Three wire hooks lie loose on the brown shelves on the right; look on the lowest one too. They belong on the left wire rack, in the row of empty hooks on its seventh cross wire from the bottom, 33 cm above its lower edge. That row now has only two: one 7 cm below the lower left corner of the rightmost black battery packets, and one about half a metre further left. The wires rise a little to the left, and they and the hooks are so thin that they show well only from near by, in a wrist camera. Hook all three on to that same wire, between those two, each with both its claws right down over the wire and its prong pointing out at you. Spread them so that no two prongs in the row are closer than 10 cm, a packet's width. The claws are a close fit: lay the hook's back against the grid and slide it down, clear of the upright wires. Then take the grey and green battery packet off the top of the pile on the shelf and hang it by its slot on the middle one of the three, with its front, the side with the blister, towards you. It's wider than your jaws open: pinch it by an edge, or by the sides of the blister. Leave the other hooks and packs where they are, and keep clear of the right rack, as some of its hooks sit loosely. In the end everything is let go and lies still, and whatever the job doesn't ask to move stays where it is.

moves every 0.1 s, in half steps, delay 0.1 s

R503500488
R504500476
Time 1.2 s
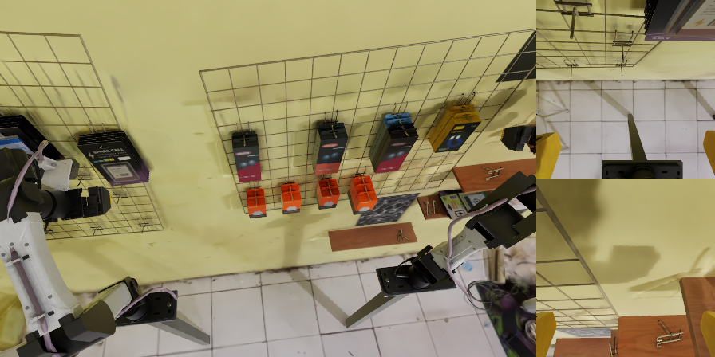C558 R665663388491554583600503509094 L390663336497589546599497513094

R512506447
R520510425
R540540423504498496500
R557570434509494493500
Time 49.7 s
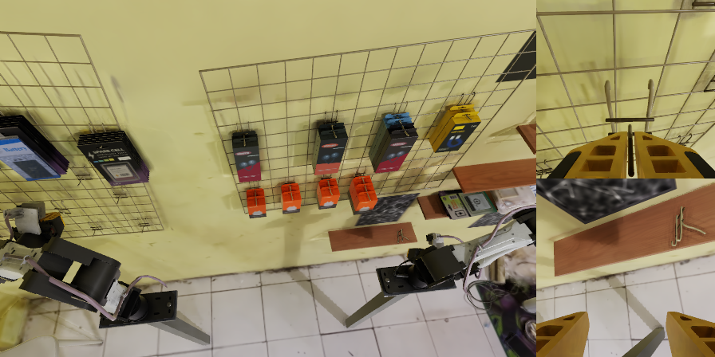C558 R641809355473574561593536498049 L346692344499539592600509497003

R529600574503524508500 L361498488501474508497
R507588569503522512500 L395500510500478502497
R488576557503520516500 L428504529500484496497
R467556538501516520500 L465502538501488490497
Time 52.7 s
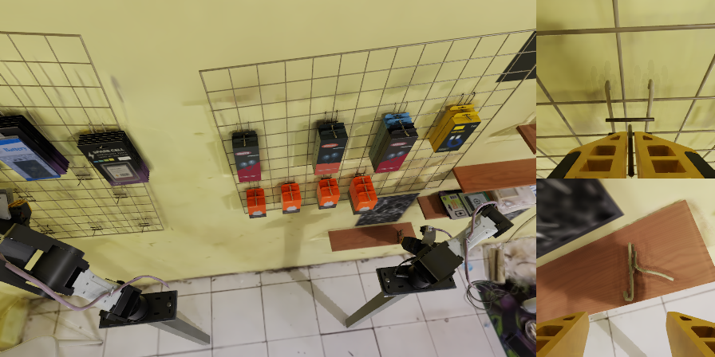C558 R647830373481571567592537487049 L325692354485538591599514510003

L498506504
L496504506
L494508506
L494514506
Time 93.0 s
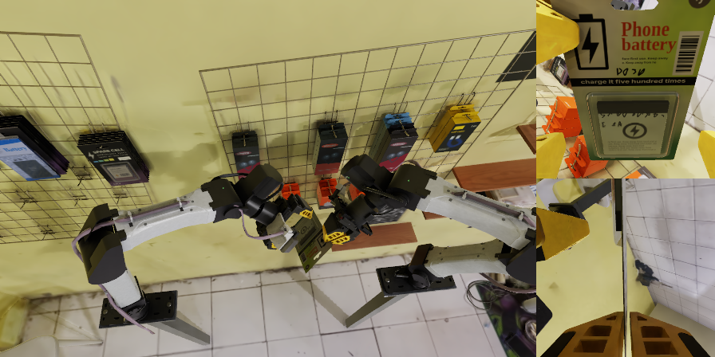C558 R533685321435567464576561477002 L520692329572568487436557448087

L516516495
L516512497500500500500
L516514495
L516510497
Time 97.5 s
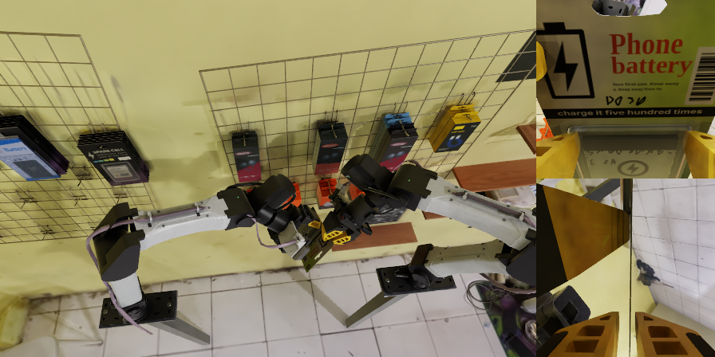C558 R532684321433564463574564478023 L526697328573567487437559450067

R508510503501504492500 L492506501
R506510502501504492500 L492506503
R506510502501504492500 L492504503
R508506505500504494500 L494500504
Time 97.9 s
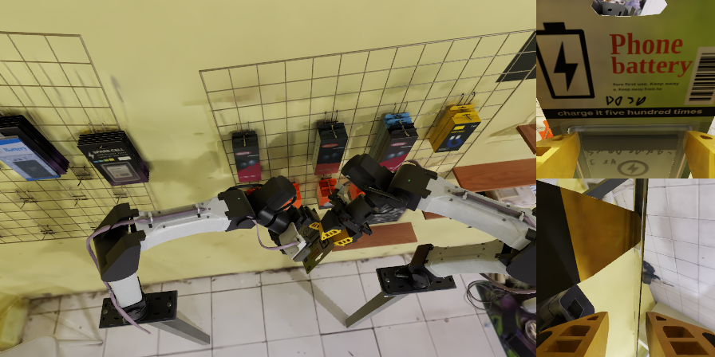C558 R533684321434565463575563478023 L526698327572568487436558450067

R508502507500504496500 L496498502
R511494511 L498496500
R515486515 L498496500
R518474521 L498496500
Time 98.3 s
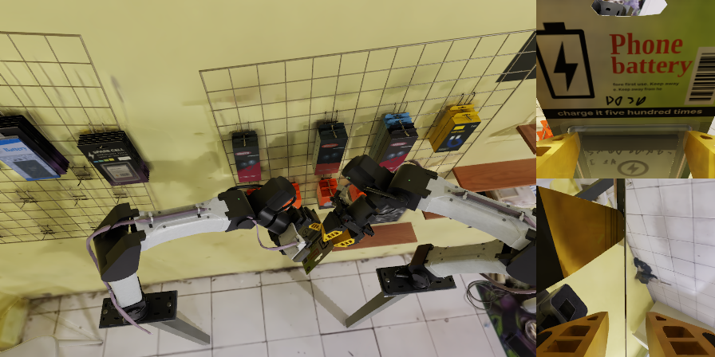C558 R535685321437567462577559476023 L526698327572568487436558449067

R520464524504500504500 L498496500
R522460524504498506500 L494484504
R522458524505496508500 L487472509
R518462521503496508500 L460452519494494500490
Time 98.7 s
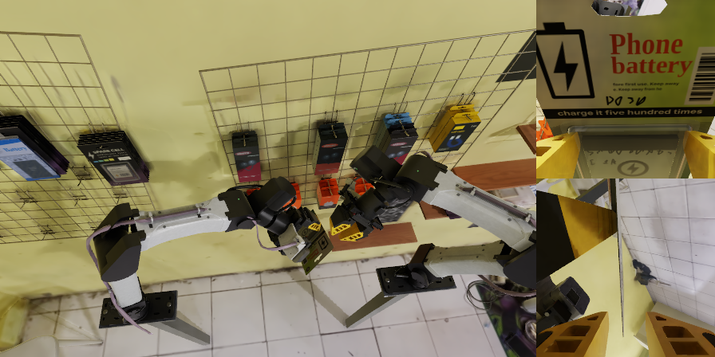C558 R540680324437569463578558476023 L524700326570570486435555448067

R516464521503496508500 L438428531490486495490
R513470519501498508500 L399410535482472493490
R509474517501498508500 L368416528472462494490
R505480512502498506500 L349442511462454497490
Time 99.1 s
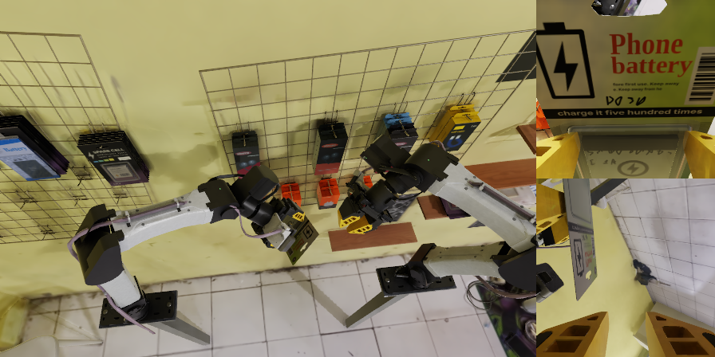C558 R544676326436568464577560476023 L508690332571570489442549435067

R503484512502498506500 L345462503456448497490
R501486510 L344480495454446499490
R501488510 L344488495456442497490
R497492508 L346494499462440497490
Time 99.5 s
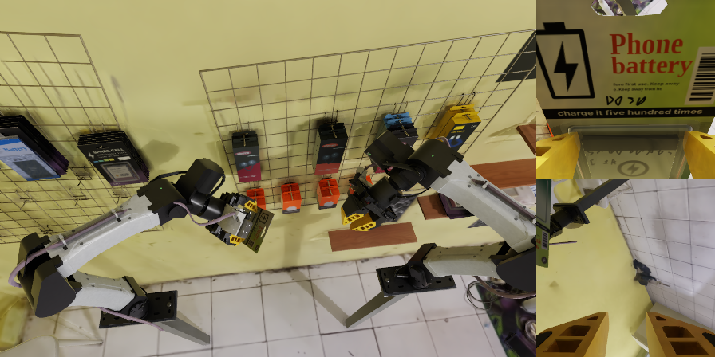C558 R545674326436568464576561478023 L480687333572569497466532412067

R495494508 L347498503468438496490
R495494508 L349498505478436496490
R495494508 L349500503484436499490
R498496504 L350498497492436501490
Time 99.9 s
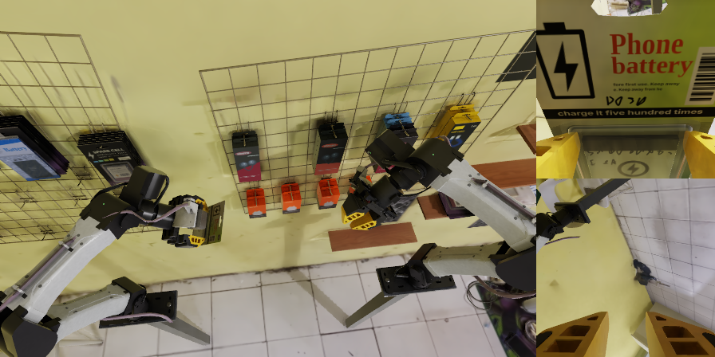C558 R545674327435567464576561478023 L451687333569571515504516401067

L350498493500436506490
L360502490507438513490
L368508490513440517490
L374518489512442523490
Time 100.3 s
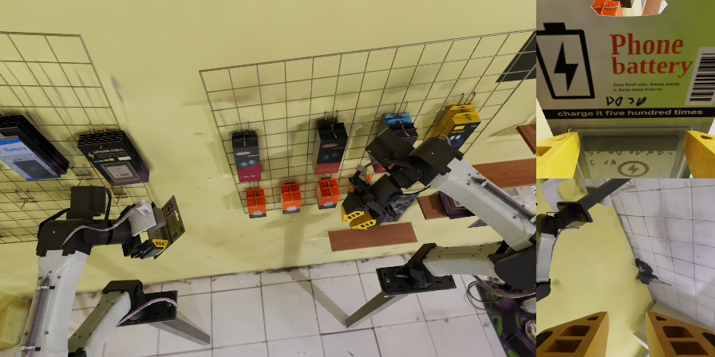C558 R544673327435566464575562478023 L425687330553574542547515413067

L374526489510444529490
L371532484505448534490
L365536478499448538490
L356536473498448532490
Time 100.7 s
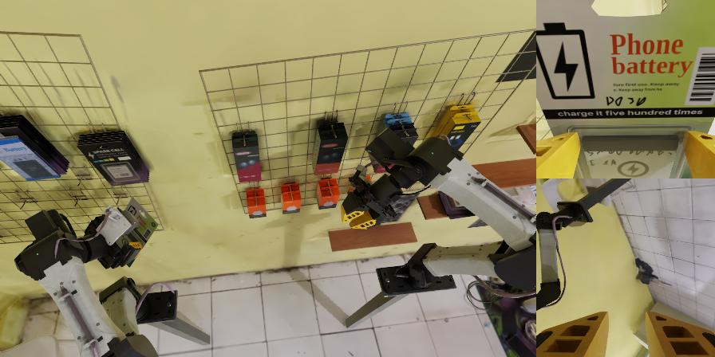C558 R544673327435566464575562477023 L402692328522578559577524440067

L348534473496446526490
L339530482505446514490
L341526486512448503490
L346522499525450488490
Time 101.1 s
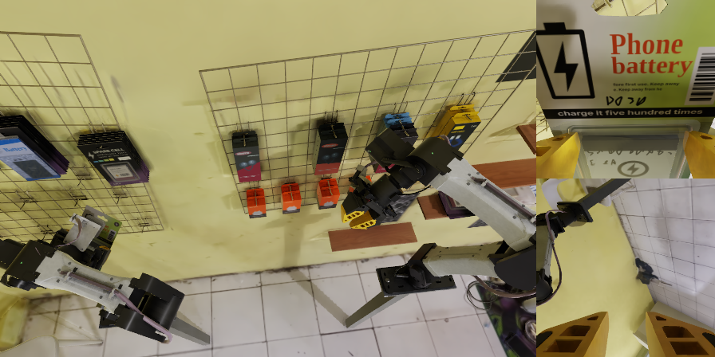C558 R544673327435566464575562477023 L373697324489577562590535473067

L351516511540452481490
L360518526553454468490
L369518534563458459490
L387526538570464449490
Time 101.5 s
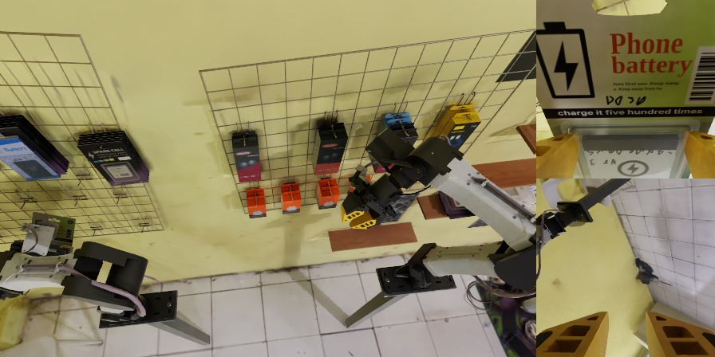C558 R544673327435566464575562477023 L344701326475564573594533503067

L401530537572470443490
L431536545564480443490
L454538553554488446490
L484532557537494457490
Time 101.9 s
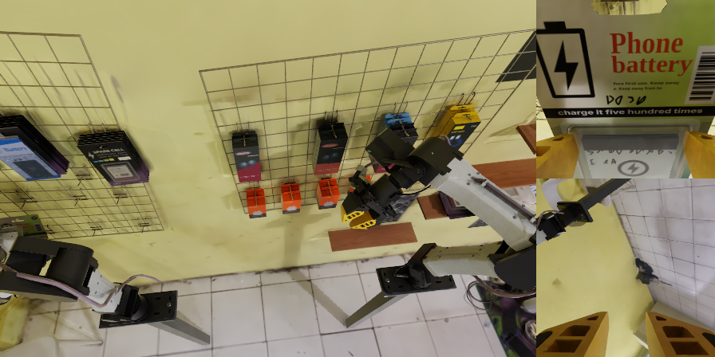C558 R544673327435566464575562477023 L326708332472542586596514525067

L502530560523498466490
L508522549512500475490
L505520534505498480490
L501518518501498486490
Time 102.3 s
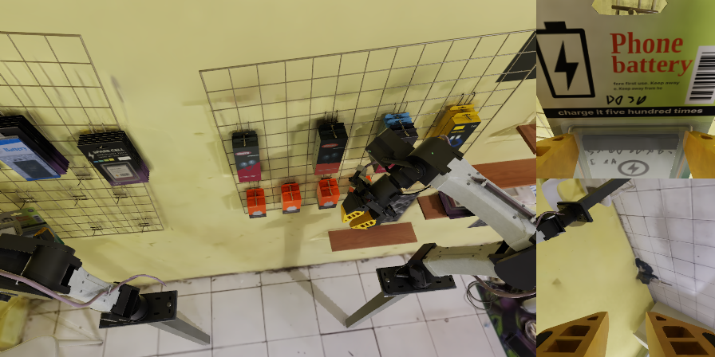C558 R544673327435566464575562477023 L326710340476536590597501525067

L497516512499498490490
L496514506498498494490
L496510504
L494508504
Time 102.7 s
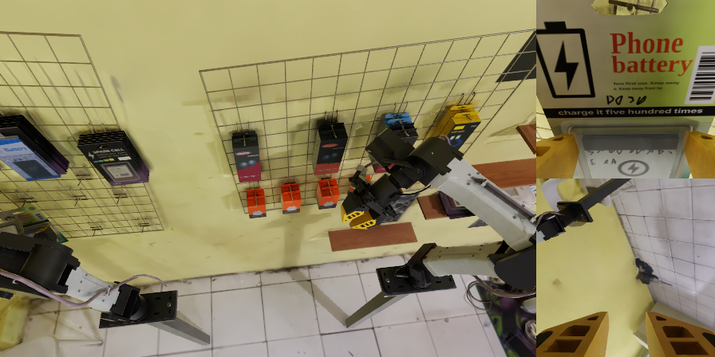C558 R544673327435566464575562477023 L326711341477537590597497526067

L496508504
L496508504
L496506502
L496502500
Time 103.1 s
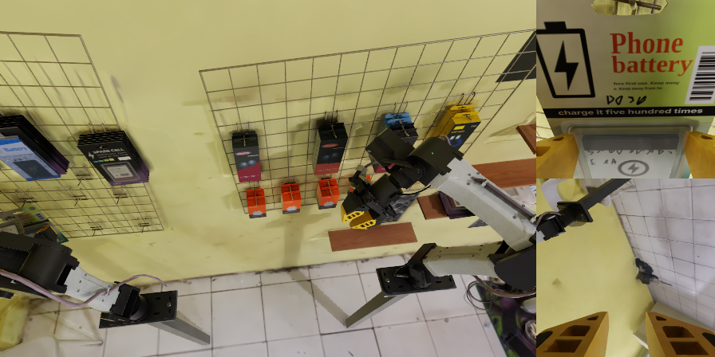C558 R544673327435566464575562477023 L326712341477537590596496526067

hold
hold
hold
hold
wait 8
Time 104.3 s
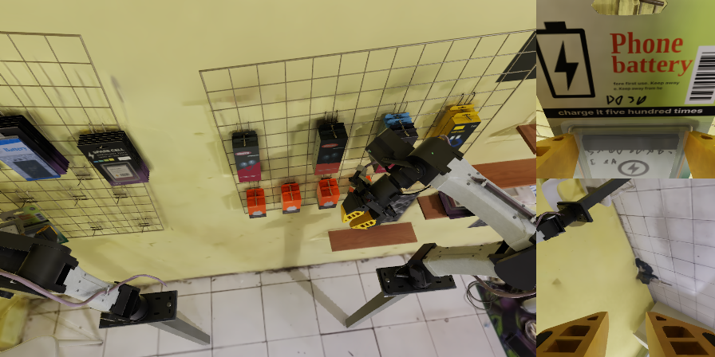C558 R544673327435566464575562477023 L325712341477538590596496526067

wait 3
L502502504
L503504508
L503504512
L505506512
L503510508
